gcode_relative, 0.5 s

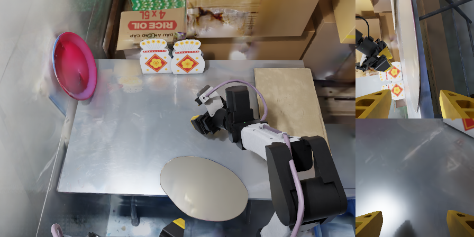R 405 -74 55, 55 55 -63, 71 -71 -1, 61. L 67 -1 17, 83 -50 -25, -19 15 -97, 46. Camera -12 -27 825, 46 4 -89, 1 -100 -4

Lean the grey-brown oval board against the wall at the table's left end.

T1 G91 G1 X0.0 Y0.3 Z0.0 A0.0 B0.0 C0.0 S60.9
T2 G91 G1 X12.4 Y-23.1 Z-5.4 A-0.1 B0.4 C-0.1 S45.5
